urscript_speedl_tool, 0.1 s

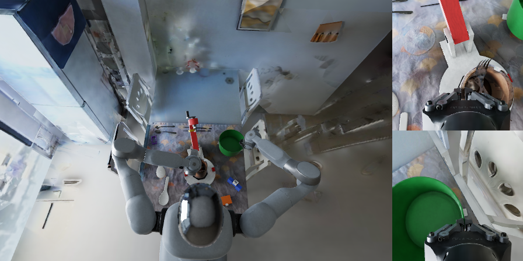R 375 1326 629, 6 97 25, 85 9 -53, 3. L 15 1294 475, 4 94 33, 99 1 -15, 8. Camera 1425, 2 87 50, 100 -2 0

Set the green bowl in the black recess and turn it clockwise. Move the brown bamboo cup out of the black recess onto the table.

speedl(in_tool([-0.043, -0.018, -0.062, 0.06, -0.02, -0.11]), a=5) # right
rq_move(255) # right
speedl(in_tool([0.034, -0.162, -0.022, -0.07, 0.07, 0.41]), a=5) # left
rq_move(255) # left
